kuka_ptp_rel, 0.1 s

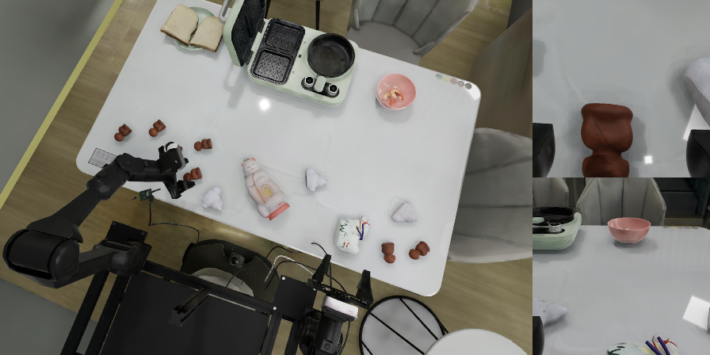R joints 0 -1 3 -1 7 0, 183 -290 183, 99 -1 -11, 0 -100 4, 84. L joints 7 85 -37 -51 40 95, 282 223 80, 33 -43 -84, -76 -65 4, 62. Camera 177 -74 944, 20 7 -98, 34 -94 0

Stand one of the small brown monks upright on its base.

L: PTP_REL {A1 -0.46, A2 1.95, A3 1.06, A4 -3.22, A5 -2.43, A6 3.64}
L: GRIP(62.5)
